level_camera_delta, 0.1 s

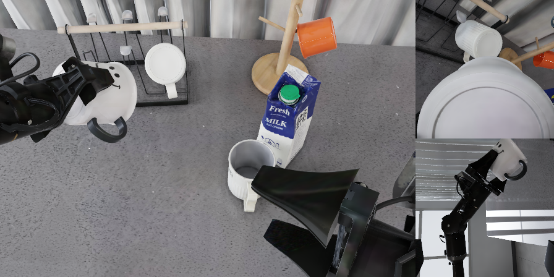R 60 318 127, -82 20 53, 20 98 -6, 99. L -171 419 337, 43 58 70, 75 -65 8, 88. Camera 683, 0 85 53, 100 0 0

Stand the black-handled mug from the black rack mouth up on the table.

R482500510489487510501 L537479442475501451459
